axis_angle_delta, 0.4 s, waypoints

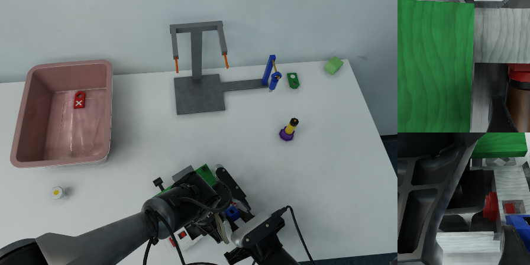R 198 -98 43, 75 38 -54, 45 -89 0, 25. L 218 -29 24, 4 -11 -99, -89 -45 1, 33. Camera 95 1 703, 45 -5 -89, -12 -99 0

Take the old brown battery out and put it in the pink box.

right position: -0.1 -0.2 -0.3; rotation: -0.77 0.63 0.07 1.6; gripper: 0.0
left position: 0.1 0.3 -0.6; rotation: 0.89 0.04 -0.45 1.2; gripper: 0.7
